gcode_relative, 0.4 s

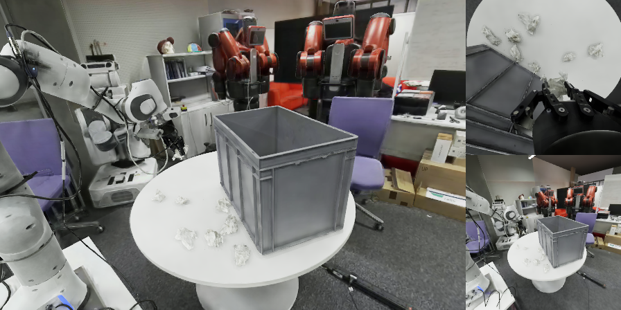R 569 103 329, 27 -7 -96, -10 99 -11, 41. Camera 57 -757 742, 64 65 -41, 68 -73 -7

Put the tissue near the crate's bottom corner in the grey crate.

G91 G1 X45.5 Y-49.3 Z66.8 A-3.7 B-4.8 C6.3 S1.0
